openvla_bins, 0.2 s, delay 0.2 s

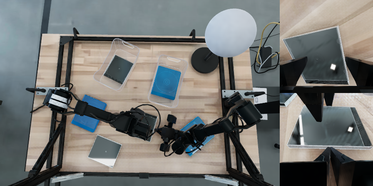R 89 199 983, -79 -10 60, 27 -95 18, 0. L -14 177 974, 24 21 95, -82 -48 31, 80. Camera 1012, 0 -20 -98

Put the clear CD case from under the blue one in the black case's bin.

128 128 128 128 128 128 0 128 129 125 151 138 123 255
